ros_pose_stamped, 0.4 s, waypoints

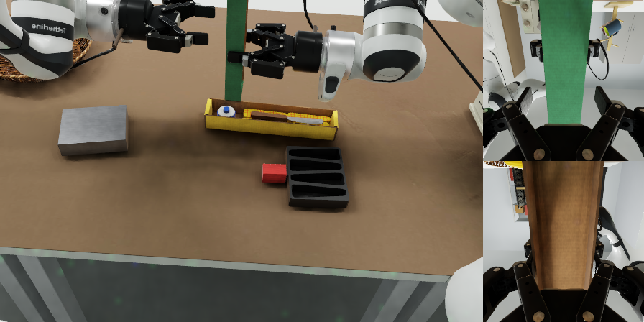R 507 -3 196, 5 100 0, -100 5 0, 63. L 507 36 237, -7 -100 1, 100 -7 0, 87. Camera -246 -17 721, 66 -1 -75, 3 -100 4
right_pose: {position: {x: 0.5066, y: -0.0028, z: 0.1957}, orientation: {x: -0.486, y: 0.515, z: 0.487, w: 0.512}}
right_gripper: {position: 0.0630}
left_pose: {position: {x: 0.5071, y: 0.0364, z: 0.2373}, orientation: {x: 0.513, y: 0.482, z: -0.520, w: 0.485}}
left_gripper: {position: 0.0869}

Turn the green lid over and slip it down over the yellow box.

right_pose: {position: {x: 0.5066, y: -0.0028, z: 0.1957}, orientation: {x: -0.486, y: 0.515, z: 0.486, w: 0.513}}
right_gripper: {position: 0.0229}
left_pose: {position: {x: 0.5079, y: -0.0002, z: 0.2337}, orientation: {x: 0.516, y: 0.486, z: -0.514, w: 0.483}}
left_gripper: {position: 0.0874}
